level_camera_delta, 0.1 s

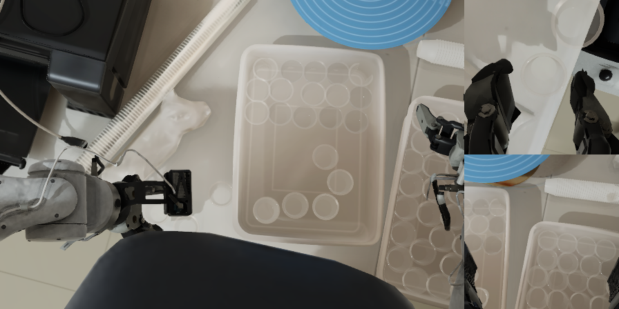R 332 805 210, 4 58 81, 100 0 -5, 120. L -132 981 77, 41 91 3, 6 0 -100, 49. Camera 1029, 0 98 17, 100 0 0

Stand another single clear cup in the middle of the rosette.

R500500500500500500500 L500513499500500500501
